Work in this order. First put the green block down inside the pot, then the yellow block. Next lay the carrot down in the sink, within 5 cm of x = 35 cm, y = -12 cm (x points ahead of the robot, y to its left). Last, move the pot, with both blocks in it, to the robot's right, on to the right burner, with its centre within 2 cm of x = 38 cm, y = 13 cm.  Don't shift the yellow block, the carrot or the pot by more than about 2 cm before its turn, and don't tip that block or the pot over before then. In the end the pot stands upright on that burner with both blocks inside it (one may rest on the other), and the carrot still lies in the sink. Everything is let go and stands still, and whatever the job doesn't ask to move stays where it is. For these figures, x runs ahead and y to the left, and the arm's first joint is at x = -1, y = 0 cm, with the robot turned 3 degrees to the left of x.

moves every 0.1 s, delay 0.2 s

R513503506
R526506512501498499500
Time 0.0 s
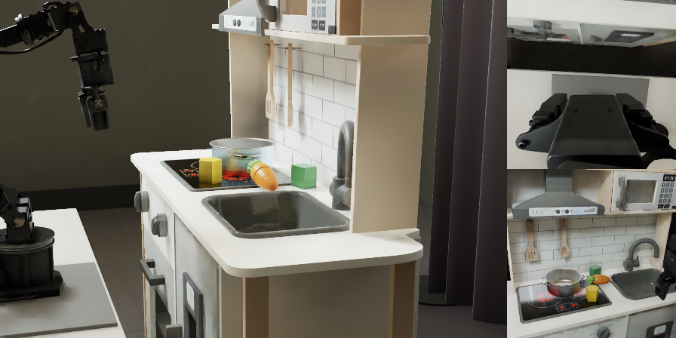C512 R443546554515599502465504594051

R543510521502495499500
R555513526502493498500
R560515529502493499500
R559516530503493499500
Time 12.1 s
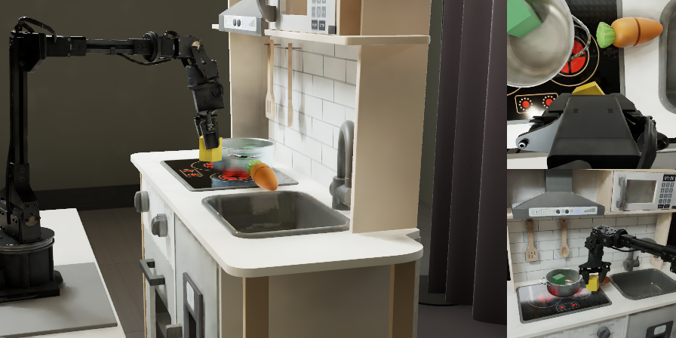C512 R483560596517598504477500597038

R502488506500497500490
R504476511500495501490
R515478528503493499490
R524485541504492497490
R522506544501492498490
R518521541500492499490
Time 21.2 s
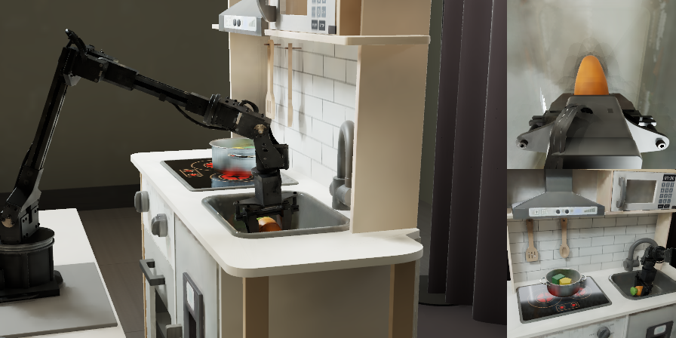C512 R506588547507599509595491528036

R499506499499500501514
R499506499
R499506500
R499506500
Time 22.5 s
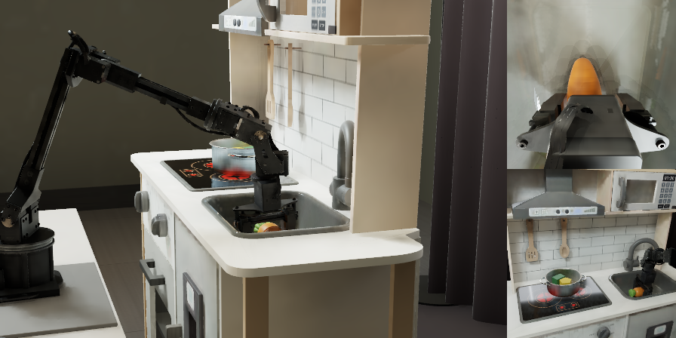C512 R505587547503599510596494528051

R491463528498502499472
R485467543497504500472
R482469558498501500484
R481471560498500500500
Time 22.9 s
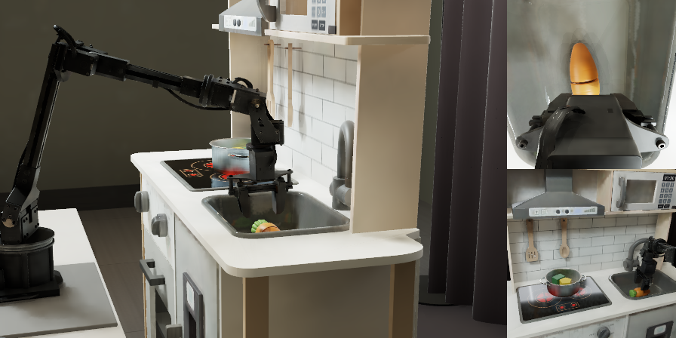C512 R501575557503600507598496521025

R480473560
R480474561499499498500
R479476561499500499500
R478478561498499499500
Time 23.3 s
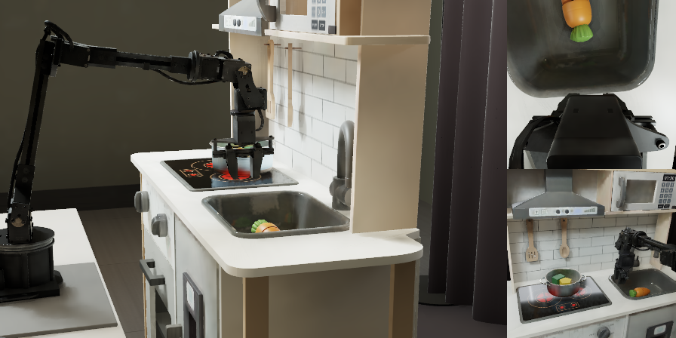C512 R493566579502600505599497516023

R477483562498499500500
R477489563497500502500
R479497557497500503500
R480502551497499503500
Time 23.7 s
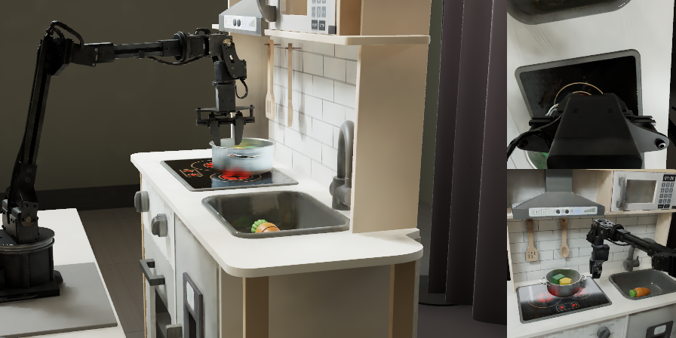C512 R485559602502600503599498512023

R485503536497499502500
R489504526
R494501513
R497500505
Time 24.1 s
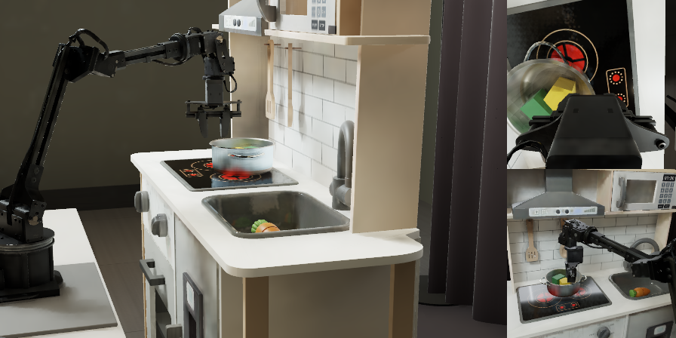C512 R481560615500600501599500513023

R499498500
R499498500
R499498500
R499498500
R499498500
hold
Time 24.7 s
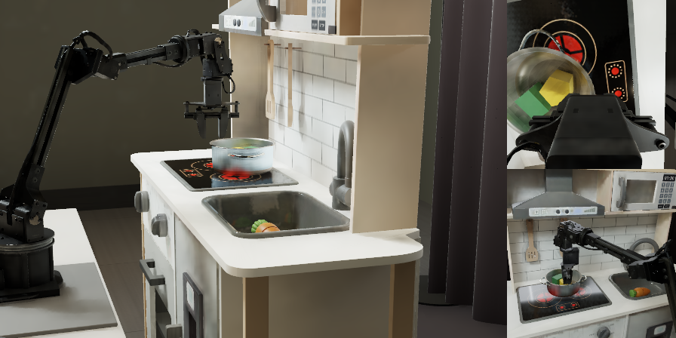C512 R481560616500600500599500513023

hold
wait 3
R499511501
R498522502
R499524501
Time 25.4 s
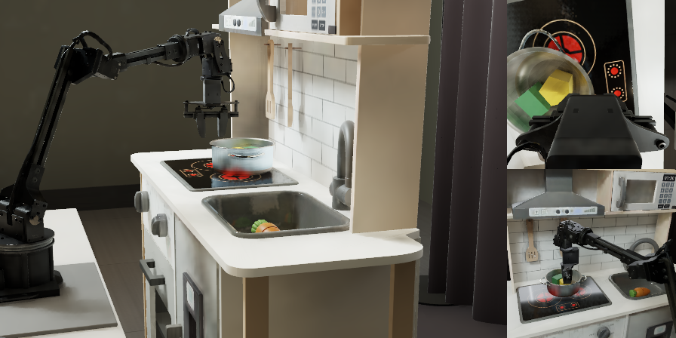C512 R480561616499600500599501513023

R500519500
R500512500
R500509499
R500505500501500500486
